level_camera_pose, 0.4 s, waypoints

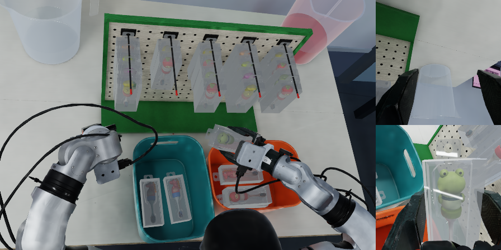R 264 737 311, -69 46 56, 26 -57 78, 49. L -40 764 298, -21 88 42, -91 -1 -42, 61. Camera 978, 21 89 41, 97 -23 0
R566684328431546556526443578049 L490691325479588542409499458061

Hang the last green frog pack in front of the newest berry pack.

R552678328430508570562458566009 L490691325479588542409499458060
